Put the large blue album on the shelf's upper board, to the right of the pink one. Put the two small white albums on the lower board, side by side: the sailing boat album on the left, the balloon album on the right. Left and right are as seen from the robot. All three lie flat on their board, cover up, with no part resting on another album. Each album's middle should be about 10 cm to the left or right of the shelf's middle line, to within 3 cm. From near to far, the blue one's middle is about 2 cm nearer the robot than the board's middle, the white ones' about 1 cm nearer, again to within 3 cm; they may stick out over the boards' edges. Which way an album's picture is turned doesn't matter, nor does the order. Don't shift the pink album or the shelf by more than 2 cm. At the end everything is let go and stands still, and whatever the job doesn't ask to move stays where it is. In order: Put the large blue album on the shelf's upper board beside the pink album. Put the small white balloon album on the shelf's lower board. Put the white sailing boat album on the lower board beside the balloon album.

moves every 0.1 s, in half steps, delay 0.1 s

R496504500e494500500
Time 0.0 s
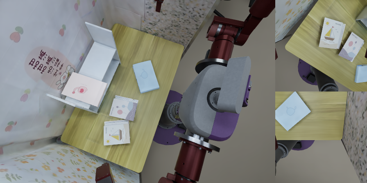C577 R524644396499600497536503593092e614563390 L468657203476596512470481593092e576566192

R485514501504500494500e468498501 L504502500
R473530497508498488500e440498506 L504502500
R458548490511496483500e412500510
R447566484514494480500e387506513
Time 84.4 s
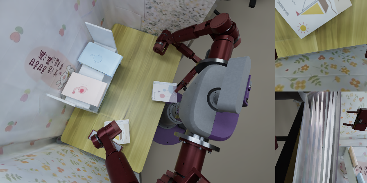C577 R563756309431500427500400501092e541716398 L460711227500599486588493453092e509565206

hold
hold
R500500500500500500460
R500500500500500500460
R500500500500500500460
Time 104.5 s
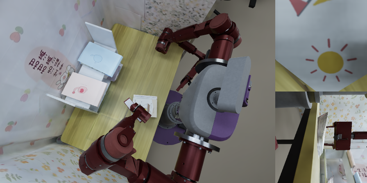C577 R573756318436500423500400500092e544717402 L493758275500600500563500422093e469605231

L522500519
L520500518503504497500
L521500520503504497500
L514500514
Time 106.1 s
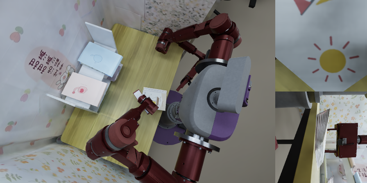C577 R573756318436500423500400500092e544717402 L509758291509599506556500417093e471611239

L522500519501504497500
L522500517
L522500517501504497500
L514500514
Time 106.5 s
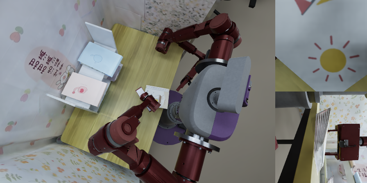C577 R573756318436500423500400500092e544717402 L514758295511599507554500416093e472612241

L513500512502502499500
L521500516502504499500
L524498517501506497500
L524500517
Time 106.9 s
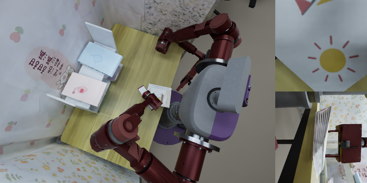C577 R573756318436500423500400500092e544717402 L517758298512599508551501414093e472614243

L522500519501504497500
L522500517501506497500
L524500517
L515500511500502500500e513498512
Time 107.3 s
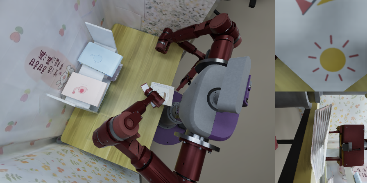C577 R573756318436500423500400500092e544717402 L523758302513599508548500412093e474616246

L517500511501504497500
L520500514501506497500
L521500516501506497500
L508490503
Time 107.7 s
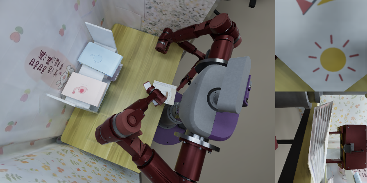C577 R573756318436500423500400500092e544717402 L526758304515599508545500411093e475616247

L492480490
L491448493e500460472
L496420500e503444464
L497448503
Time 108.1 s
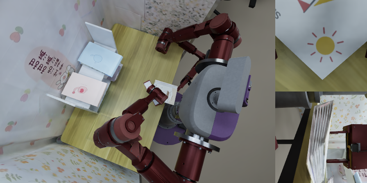C577 R573756318436500423500400500092e544717402 L526747304516598508545500411093e474612244

L498488501
hold
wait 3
L488502492499500503500e504492499
L456504468492496507500e509476490
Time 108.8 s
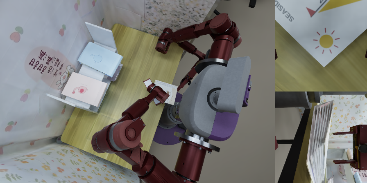C577 R573756318436500423500400500092e544717402 L524745303515598508545501411093e475607241

L414502432485492512500e513456478
L381496402480488514500e521438464
L357482379476484516500e530426454
L346462362474478516500e539416446
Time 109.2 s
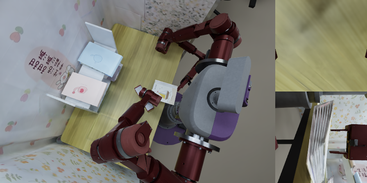C577 R573756318436500423500400500092e544717402 L497744279504600492554491416093e481594233

L351442352478472515500e551410438
L365426350483466513500e561410431
L387414355489462511500e569416429
L409408370495462508500e573424429
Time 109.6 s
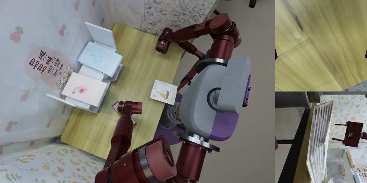C577 R573756318436500423500400500092e544717402 L473731251500598481571487431093e491579221

L434412388500464506500e573436433
L452420409506466504500e569448439
L467434431510472505500e562460448
L479452452510480503500e547472461
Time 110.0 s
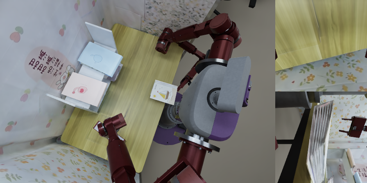C577 R573756318436500423500400500092e544717402 L461713229501599485586492450093e505567209

L489472472505488502500e527486477
L496488491e511494489
hold
hold
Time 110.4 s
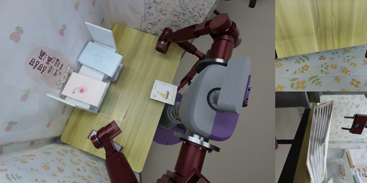C577 R573756318436500423500400500092e544716401 L460711227500599486588493453093e509565206

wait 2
R476502477502504499500e493498492
R431502437502512499500e480492476
R423498429500512500500e478492472
R460494464498506501500e488496485
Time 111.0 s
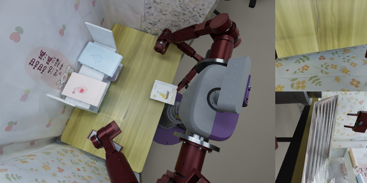C577 R563756308432500427500400500092e542716399 L460711227500599486588493453093e509565206

R493498492
hold
hold
hold
R500500500500500500460
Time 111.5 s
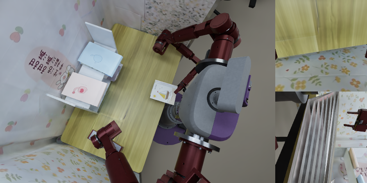C577 R562756307431500427500400500092e541715398 L460711227500599486588493453093e509565205

R500500500500500500460
R500500500500500500460
R500500500500500500460
R500500500500500500460
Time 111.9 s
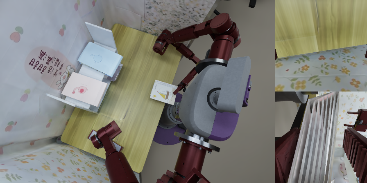C577 R562756307431500427500400500028e541715398 L460711227500599486588493453093e509565205

R500500500500500500474
R500500500500500500474
R500500500500500500474
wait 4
R498478501499500503490
R496456501497500503490
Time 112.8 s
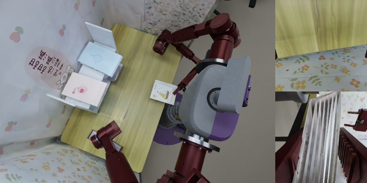C577 R562755307431500427500400500027e540714398 L460711227500599486588493453093e509565205

R496428501494500507490
R494406502490500508490
R494410502492500507490
R494416502492500507490
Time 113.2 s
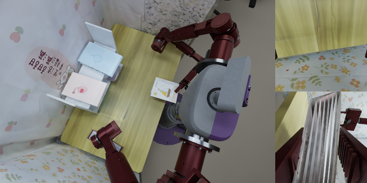C577 R561735308431492428506400506027e537710399 L460711227500599486588493453093e509565205

R496454501
R498490501
hold
hold
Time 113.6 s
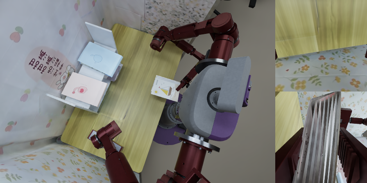C577 R560731308432490428506401508027e534706399 L460711227500599486588493453093e509565205

R492500495501498502490e491490499
R466500485500492506490e471462498
R434500472502486510490e447424497
R407496465504482516490e433392493
R389488461506478517490e431368488
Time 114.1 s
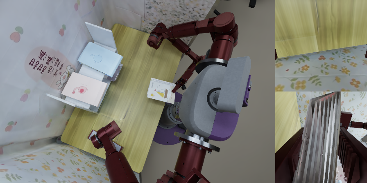C577 R545731302442486420513401507027e525689398 L460711227500599486588493453093e509565205

R378482461510478515490e437354481
R378474461511482513490e450352476
R390468465511484511490e467366474
R413470474510488509490e479392478
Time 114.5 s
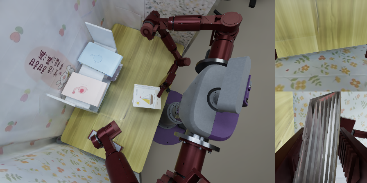C577 R524727295453488413519402503027e516667395 L460711227500599486588493453093e509565205

R447480484507494506490e491432486
R481492495e498476494
R496498500
hold
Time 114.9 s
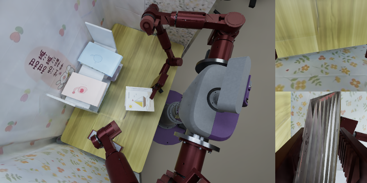C577 R517725293456489411522402501027e514656392 L460711227500599486588493453093e509565205

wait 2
R481508496502502499490e500498500
R436526488502506495490e501498504
R374544484505510490490e503500507
R320548490505518485490e503498507
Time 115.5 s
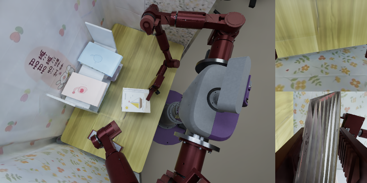C577 R503730290452493412517401499027e514656393 L460711227500599486588493453093e509565205

R279540504502526482490e505500509
R266524521497530480490e505504509
R281506537494532479490e505502507
R323494542491528482490e502500506
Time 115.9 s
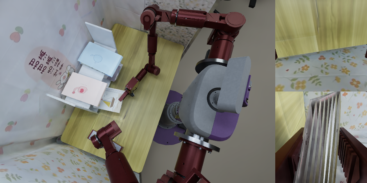C577 R452736295433501426499400499027e515656394 L460711227500599486588493453093e509565205

R396494529494516490490e501502502
R460498513499506496490e501500502
R494500502
hold
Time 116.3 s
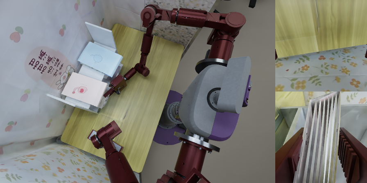C577 R442735298429502430496400501027e515656395 L460711227500599486588493453093e509565205

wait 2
R496502501
R496506501499500498490
R496506501
R496506501
R496506501499500498490e504512511
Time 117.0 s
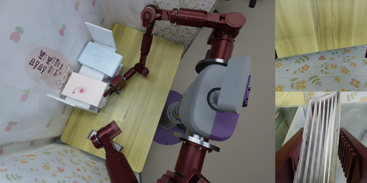C577 R441736298429502430496400501027e515657395 L460711227500599486588493453093e509565205

R496506501e505514513
R497504503
R498504501499500498490
R498504501
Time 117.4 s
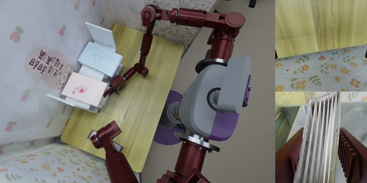C577 R441737298429503429494400502027e516658396 L460711227500599486588493453093e509565205

R496504501
R496504501
R498504501499500498490
R498504501
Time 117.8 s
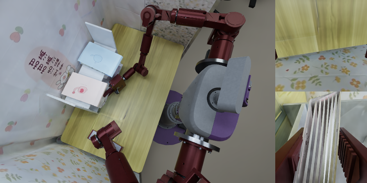C577 R440738299429503430493400502027e516659397 L460711227500599486588493453093e509565205

R498504501e505510509
R498504501e506512510
R497504503499502498490
R496504501
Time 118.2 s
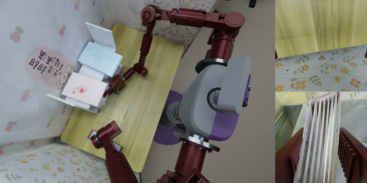C577 R440739299429503430493400503027e517660397 L460711227500599486588493453093e509565205

R498502501499500498540
R500500500500500500540
R500500500500500500540
R500502500500500500527
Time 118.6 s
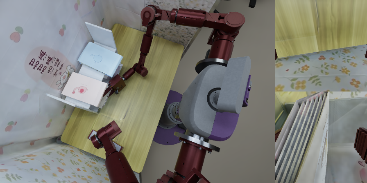C577 R439739299429503430493400502082e517660397 L460711227500599486588493453093e509565205

R500500500500500500517
hold
hold
hold
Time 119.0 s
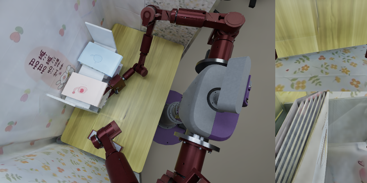C577 R441738299429503429493400503092e517657398 L460711227500599486588493453093e509565205

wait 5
R537498503501492502500e500486504
R617488515503478507500e500454511
R673480537505470507500e501428515
R642480542503476503500e504436511
R561490524503490501500e502470506
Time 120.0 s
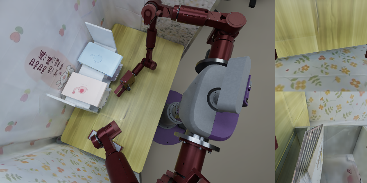C577 R468736304442503419496400500092e517651399 L460711227500599486588493453093e509565205

R509498507
hold
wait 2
R519490504499494503500e501490502
R557470515498486505500e503470503
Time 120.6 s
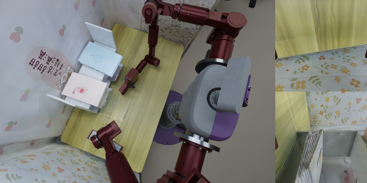C577 R470734305444501417498400500092e517647400 L460711227500599486588493453093e509565205

R563466519498484505500e504466505
R530482510499492503500e503482503
R505496502
hold
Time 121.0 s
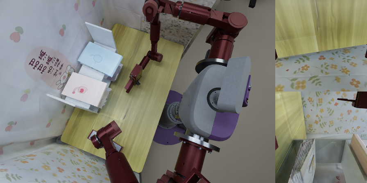C577 R478730308450499414500400501092e518644401 L460711227500599486588493453093e509565205

hold
hold
hold
hold
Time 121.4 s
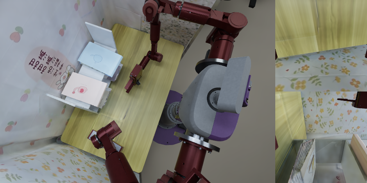C577 R478730308450499414500400501092e518644401 L460711227500599486588493453093e509565205

hold
hold
hold
hold
